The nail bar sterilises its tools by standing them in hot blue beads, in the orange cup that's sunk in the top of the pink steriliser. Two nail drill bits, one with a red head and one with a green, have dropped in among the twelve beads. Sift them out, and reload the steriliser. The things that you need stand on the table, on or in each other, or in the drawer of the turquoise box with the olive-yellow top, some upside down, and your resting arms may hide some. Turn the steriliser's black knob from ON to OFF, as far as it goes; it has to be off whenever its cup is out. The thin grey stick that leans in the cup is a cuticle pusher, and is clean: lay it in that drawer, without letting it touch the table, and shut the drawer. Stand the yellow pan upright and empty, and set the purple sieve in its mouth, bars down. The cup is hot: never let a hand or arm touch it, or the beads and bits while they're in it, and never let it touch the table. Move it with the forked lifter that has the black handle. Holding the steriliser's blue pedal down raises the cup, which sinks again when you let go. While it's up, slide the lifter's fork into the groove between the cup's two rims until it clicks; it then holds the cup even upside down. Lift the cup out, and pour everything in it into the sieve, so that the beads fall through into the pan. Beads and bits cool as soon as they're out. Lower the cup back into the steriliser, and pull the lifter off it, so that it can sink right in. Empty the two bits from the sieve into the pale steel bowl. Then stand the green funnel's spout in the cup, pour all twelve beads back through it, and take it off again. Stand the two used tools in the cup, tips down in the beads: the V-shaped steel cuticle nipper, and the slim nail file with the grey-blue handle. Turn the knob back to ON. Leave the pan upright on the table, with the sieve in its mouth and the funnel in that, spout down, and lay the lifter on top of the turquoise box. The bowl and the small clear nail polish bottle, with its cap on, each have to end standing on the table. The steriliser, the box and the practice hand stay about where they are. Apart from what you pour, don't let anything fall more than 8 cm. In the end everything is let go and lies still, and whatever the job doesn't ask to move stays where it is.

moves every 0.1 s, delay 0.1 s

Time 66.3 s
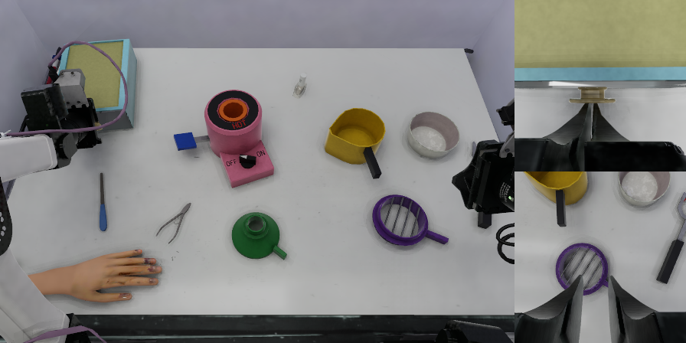C560 R582631326491557581599500511021 L406675381490559580599501512000

L499498502
L499498502
L499499502
L499499502
L500499501
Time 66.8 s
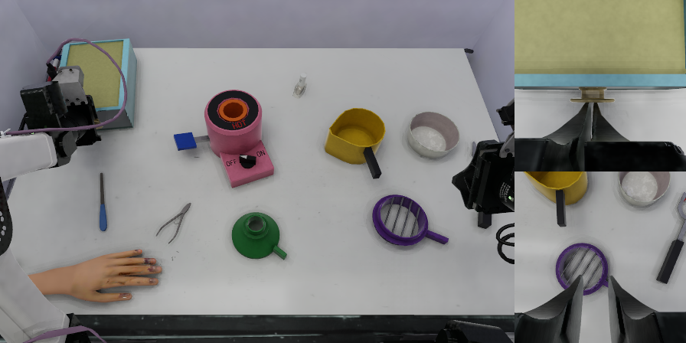C560 R582631326491557581599500511021 L405674382490558581599500513000

L500499501
hold
hold
R501504501497506503500 L500497496
R502509502495512506500 L501494492
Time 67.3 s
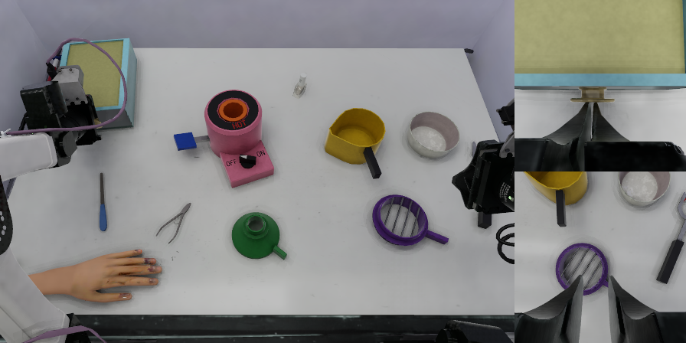C560 R582631326491557581599500511021 L405674383490557581599500513000

R496519505490516509500 L502488483
R488529509486518511500 L503482473
R481538512483520510500 L503480470
R481542513483523509500 L503482471
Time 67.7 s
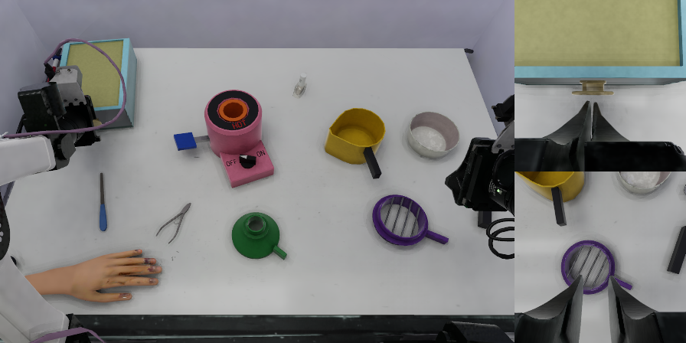C560 R580636327496564577600507499021 L406671380489556582599500513000

R489529509489519505500 L502495477497500500500
R491528509492521503496 L502508478493500499500
R490528509493522502500 L501514480492500499500
R489525508494518501500 L501513482493500499500
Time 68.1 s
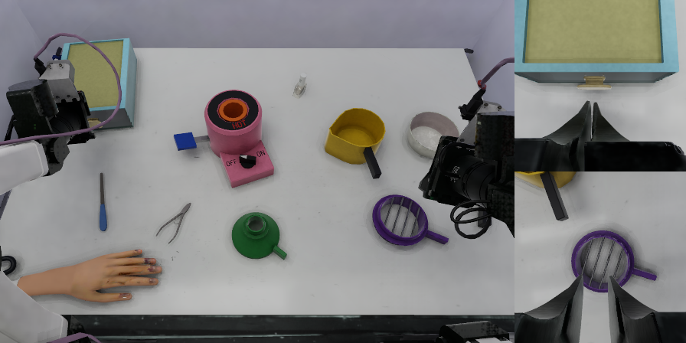C560 R575646330504575566598511482019 L406664378489552585599501513000

R487531507493517499500 L501512483493500499500
R487533507494518497500 L501512483493500499500
R489525506497515497500 L501510485494500499500
R489527505496513496500 L501504490497500500500
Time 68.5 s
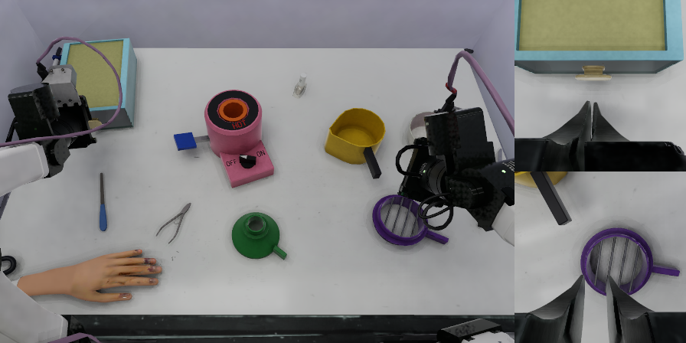C560 R569655333512580559595508469018 L407667376489556582599500513000

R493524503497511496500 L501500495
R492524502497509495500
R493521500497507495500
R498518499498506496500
